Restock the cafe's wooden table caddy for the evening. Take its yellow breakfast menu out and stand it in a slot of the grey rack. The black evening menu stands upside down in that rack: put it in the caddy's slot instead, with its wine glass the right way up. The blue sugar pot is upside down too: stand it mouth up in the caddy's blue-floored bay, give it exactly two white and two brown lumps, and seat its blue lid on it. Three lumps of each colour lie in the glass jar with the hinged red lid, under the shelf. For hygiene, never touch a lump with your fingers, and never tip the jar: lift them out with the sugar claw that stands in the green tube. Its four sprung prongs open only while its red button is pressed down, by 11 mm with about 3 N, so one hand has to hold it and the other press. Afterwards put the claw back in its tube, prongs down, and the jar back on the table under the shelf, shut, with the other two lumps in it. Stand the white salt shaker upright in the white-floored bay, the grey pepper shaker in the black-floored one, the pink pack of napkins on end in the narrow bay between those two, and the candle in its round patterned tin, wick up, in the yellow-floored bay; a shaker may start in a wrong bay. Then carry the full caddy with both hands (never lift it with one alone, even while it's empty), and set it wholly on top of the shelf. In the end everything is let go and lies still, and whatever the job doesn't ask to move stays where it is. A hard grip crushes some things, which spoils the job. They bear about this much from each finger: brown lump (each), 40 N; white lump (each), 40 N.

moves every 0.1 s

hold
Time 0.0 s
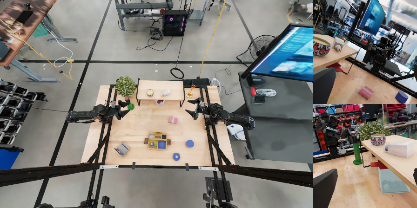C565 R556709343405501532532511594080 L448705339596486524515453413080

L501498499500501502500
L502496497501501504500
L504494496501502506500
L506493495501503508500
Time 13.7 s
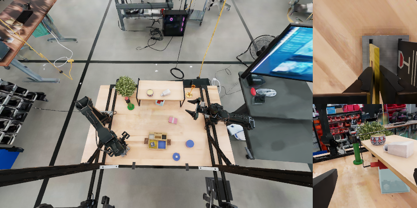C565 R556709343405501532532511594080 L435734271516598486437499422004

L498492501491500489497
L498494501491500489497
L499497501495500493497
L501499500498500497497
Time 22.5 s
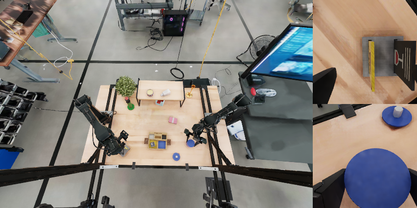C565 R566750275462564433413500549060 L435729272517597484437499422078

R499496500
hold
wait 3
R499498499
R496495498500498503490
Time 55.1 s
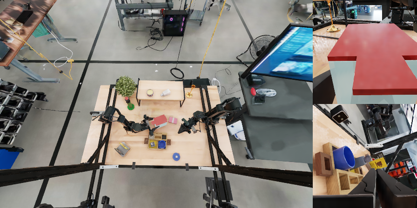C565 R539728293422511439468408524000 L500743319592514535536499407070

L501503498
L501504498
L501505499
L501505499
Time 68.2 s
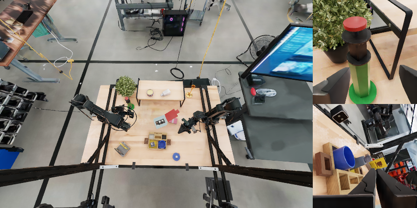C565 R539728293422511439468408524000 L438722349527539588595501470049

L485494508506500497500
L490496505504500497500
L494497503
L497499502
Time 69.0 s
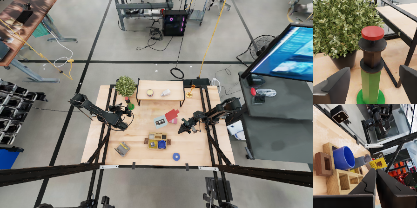C565 R539728293422511439468408524000 L434720351528534590596500471049

hold
L502502504
L503504508
L503505510500499499500
L503505511
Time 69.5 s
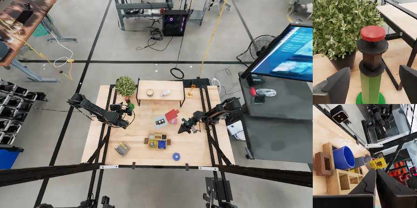C565 R539728293422511439468408524000 L435722354527534590596499471049

L504504511
L504504511
L504504511
L503504512
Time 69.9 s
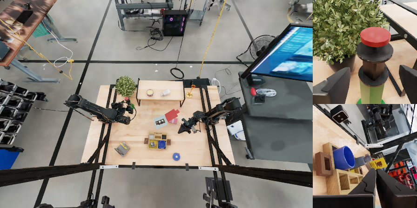C565 R539728293422511439468408524000 L436724358527534590596499471049

L504503511
L503504510
L503504509500500499500
L502503508
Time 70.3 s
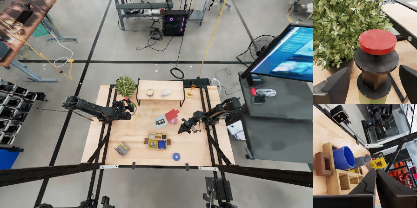C565 R539728293422511439468408524000 L438725362528534590596499471049

L501501504500500500461
L501500501500500500461
L500500500500500500472
L501500500500500500486
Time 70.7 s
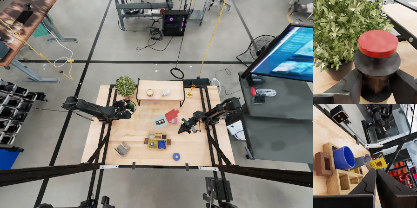C565 R539728293422511439468408524000 L438725363528534590596498471025

L500500500500500500486
L500500500500500500486
L500495500
L500489500
L500486500
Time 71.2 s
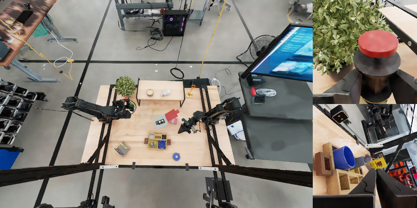C565 R539728293422511439468408524000 L438723363528534590596499471025

L499486500
L500486500
L500485500
L500485500
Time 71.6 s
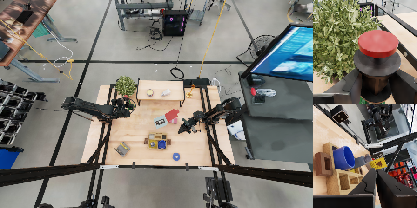C565 R539728293422511439468408524000 L438717363528534590596499471025

L499486500
L499486500
L500486500
L500485500
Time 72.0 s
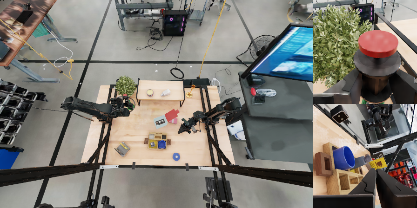C565 R539728293422511439468408524000 L438712363528534590596499471025

L499486501
L499486501
L500485501
L500485500
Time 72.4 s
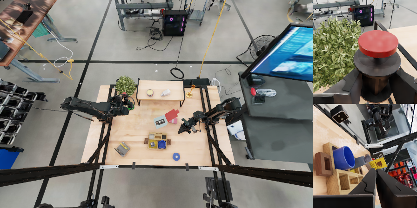C565 R539728293422511439468408524000 L438707363528534590596499471025

L499486500
L499486500
L499486500
L500486500
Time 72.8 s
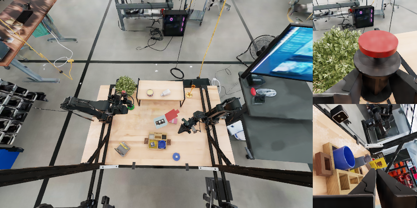C565 R539728293422511439468408524000 L438700363528534590596499471025

L500486500
L500486500
L500486501
L500486501
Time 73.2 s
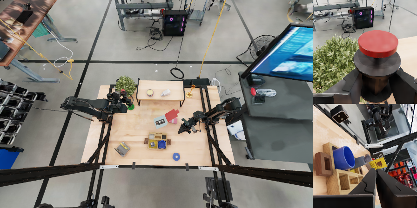C565 R539728293422511439468408524000 L438695363528534590596498471025

L500485500
L499486500
L499486500
L500486500
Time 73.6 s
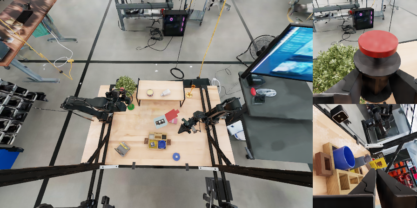C565 R539728293422511439468408524000 L438689363528534590596499471025

L500486500
L500486500
L500486500
L500486500
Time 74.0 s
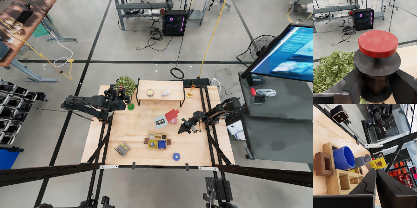C565 R539728293422511439468408524000 L438683363528534590596499471025

L500486500
L500492500
L500497500
hold
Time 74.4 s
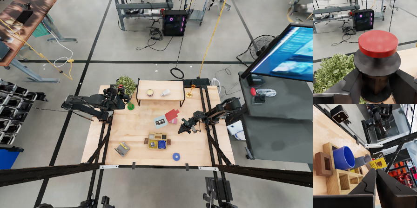C565 R539728293422511439468408524000 L438681363528534590596499471025

hold
L502501500500501500490
L509504497498503501490
L517508494496506502490
L527512489494509502490
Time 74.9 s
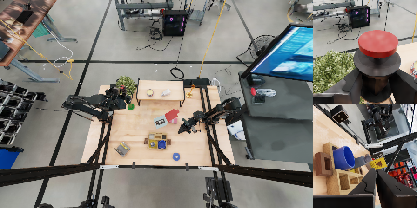C565 R539728293422511439468408524000 L442683361532538587594499466025

L536515485493512502490
L543518480492515503490
L548518476492519503490
L553517472493522502490
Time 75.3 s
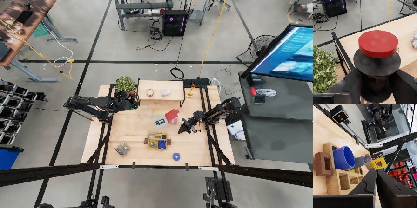C565 R539728293422511439468408524000 L459690353548548573584497446025

L556516469494524501490
L557515465496526500490
L556512462498527499490
L554509460499528497490
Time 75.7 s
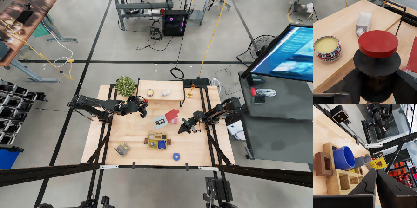C565 R539728293422511439468408524000 L482696339570552548560493420025

L550505459501528495490
L546503459503528494490
L540500460504527494490
L534499463505525493490
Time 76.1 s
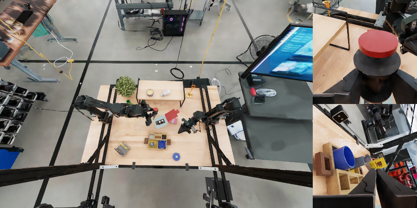C565 R539728293422511439468408524000 L499697324587545519525492404025

L528497466505522492490
L523497471505518492490
L517497477505514493490
L511498483504511495490
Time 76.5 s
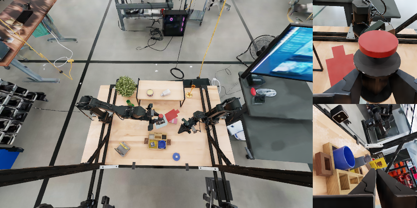C565 R539728293422511439468408524000 L508697313594535500501497400025

L506499489503507497490
L502500495501503499490
hold
hold
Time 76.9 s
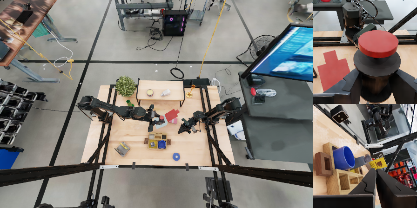C565 R539728293422511439468408524000 L509697311594534496496498400025

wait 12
R499499500
R496496500498500500500
R491491500495500499500
R486487499493501499500
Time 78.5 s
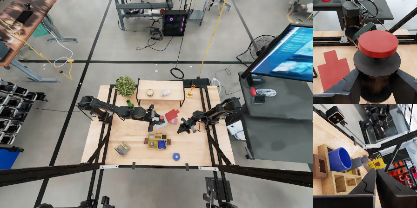C565 R538727293421510439468409527000 L509697311594534496496498400025

R483482498491501498500
R481476498490501497500
R478471499488501497500
R476465499486500497500
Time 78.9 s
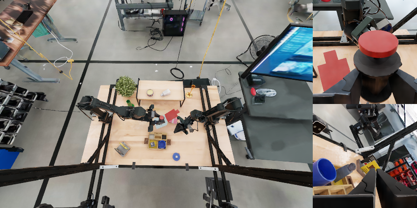C565 R529717292421503439464416542000 L509697311594534496496498400025

R476459499484499496500
R476454498483499496500
R477448498482499496500
R479442499480499495500
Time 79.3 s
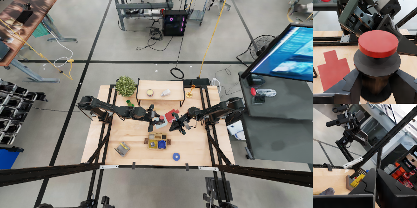C565 R519698292421493439460431560000 L509697311594534496496498400025

R483437499479497495500
R487432500479496495500
R492428500479496495500
R498425500479495494500
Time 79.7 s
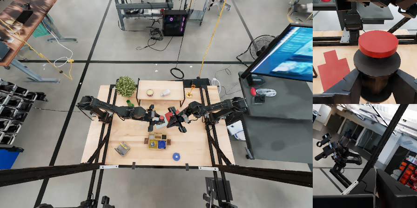C565 R514671291423481439452455575000 L509697311594534496496498400025

R504422500478494495500
R511420501478493495500
R517421501479492494500
R524422502479490494500
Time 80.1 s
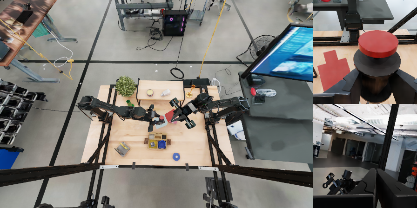C565 R517644292426470440444479580000 L509697311594534496496498400025

R530424502479490494500
R536426502480490495500
R541430502481489495500
R546435502482488495500
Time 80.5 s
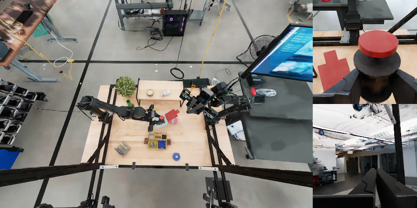C565 R532611293432457440431509572000 L509697311594534496496498400025

R550439502483488495500
R551445503485488495500
R552451502486489495500
R552458502487489495500
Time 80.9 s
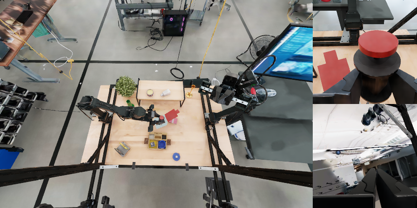C565 R552589293439448440422528556000 L509697311594534496496498400025

R551463502488489496500
R548468502489490497500
R544474501491491497500
R541478501492492497500
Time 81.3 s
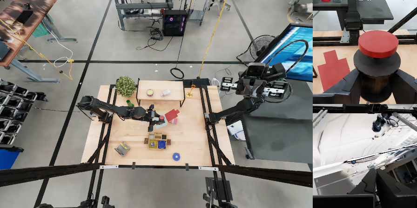C565 R571577294444442441417538541000 L509697311594534496496498400025

R535483502493493498500
R526488501495494498500
R520491501497496499500
R512495500498497499500
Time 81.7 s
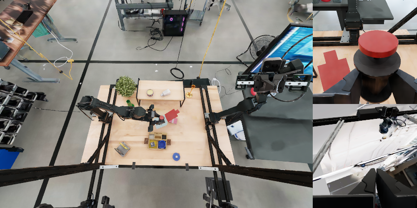C565 R581572295447439441415542532000 L509697311594534496496498400025

R506498500
R502500499
hold
hold
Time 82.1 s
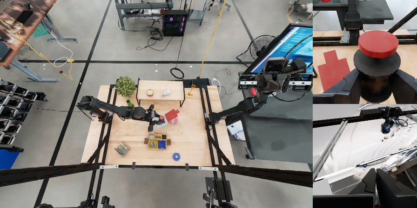C565 R584571295448439440415542530000 L509697311594534496496498400025

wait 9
R495501501499500498500
R479506503497501492500
R457514505494501483500
R435525506491501474500
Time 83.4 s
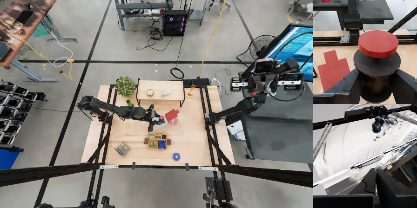C565 R572575296438444444423556529000 L509697311594534496496498400025

R422536508488502468500
R412551509487504463500
R409565510486507459500
R410580510487510456500
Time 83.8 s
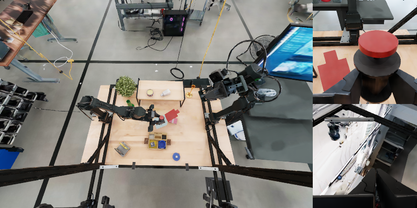C565 R536599299412477457466592520000 L509697311594534496496498400025

R417593510488513454500
R431600511490515455500
R446603512493516456500
R461603513496517458500
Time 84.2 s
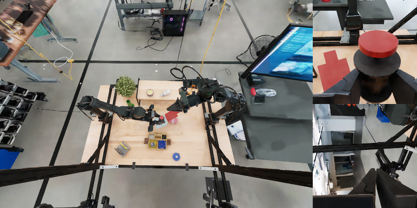C565 R510640304408532477531595508000 L509697311594534496496498400025

R475597513499517461500
R487587513502516466500
R496573513504515471500
R502557511504512477500
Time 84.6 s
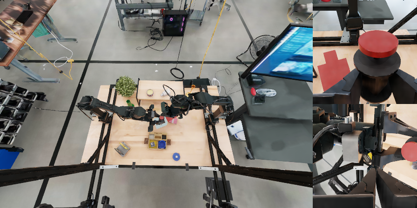C565 R506673309429570497570571500000 L509697311594534496496498400025

R503540508504509483500
R503523505502505490500
R501509502501502496500
hold
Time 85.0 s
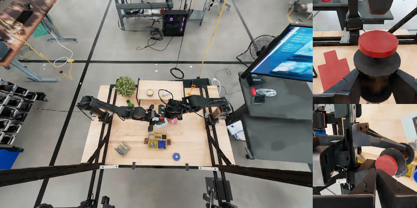C565 R507682310438579503579562497000 L509697311594534496496498400025

hold
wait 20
R497503504 L497501504
R494507508 L494502508
R492509510501500501500 L493502510501500501490
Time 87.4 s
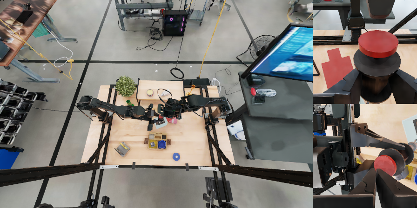C565 R506683312438579504579562497000 L507697313594534497497498400025

R492508509 L493501510
R495506506 L495501506
R496506505 L496504504
R496510505 L496505505
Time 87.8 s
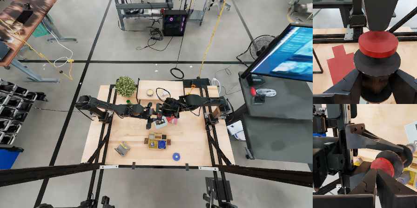C565 R504686315438578504578562497000 L505698316594535497497499400025

R496510504 L497506504
R498511502 L499507502
R500512500 L500508500
R500514500 L500509500
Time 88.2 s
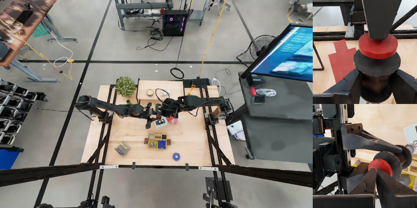C565 R503691316437578504578563497000 L504701317594535497497499400025

R500514499 L501508501
R500516500500500498500 L501509500
R500514500 L501507500
R500515500500500497500 L500507499
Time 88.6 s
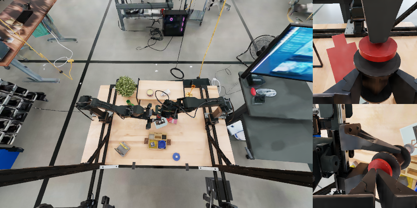C565 R503695316438579504579562497000 L504705317593535497497499400025

R499517500500500496500 L501508500
R499515499500500496500 L501508499
R499514500500500497500 L501509500
R500515500500500497500 L501511500
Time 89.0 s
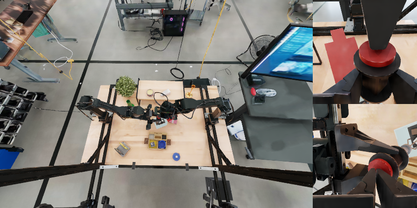C565 R503701316442581504581558498000 L504710317593535497497499400025

R500517500500500496500 L501513500
R500516500500500495500 L501512500
R500516499500500495500 L501512500
R500515499500500496500 L501512500
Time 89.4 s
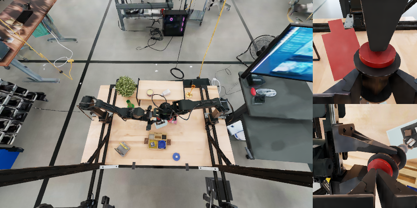C565 R503707316446584504584554498000 L504715317594535497497499400025

R499516498500500496500 L500512498
R499516497499500496500 L500513497
R499514497499500496500 L500511497
R499513498500500496500 L500510499
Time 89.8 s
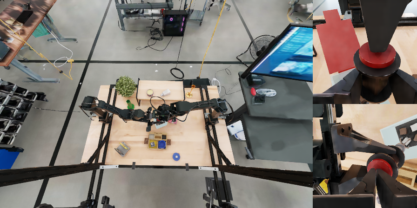C565 R502712315450587504587550497000 L504720316593535496496499400025

R499511499 L500509499
R500512500 L501509500
R501512500 L501508500
R500510500 L501508500
